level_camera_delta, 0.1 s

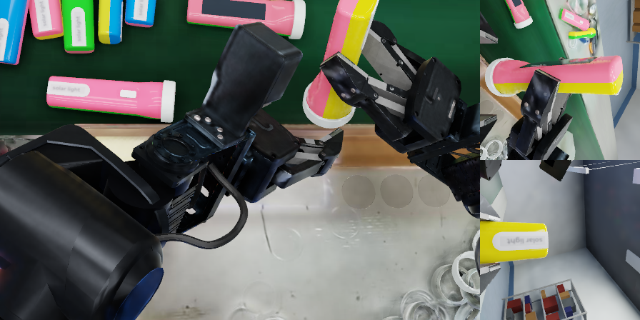R 207 559 244, -85 -26 46, 41 23 88, 43. L 176 604 188, 70 53 48, 68 -28 -68, 73. Camera 868, 18 96 22, 98 -19 0

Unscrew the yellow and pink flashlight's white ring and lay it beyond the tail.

R499493498500501503457 L500500500500500500499
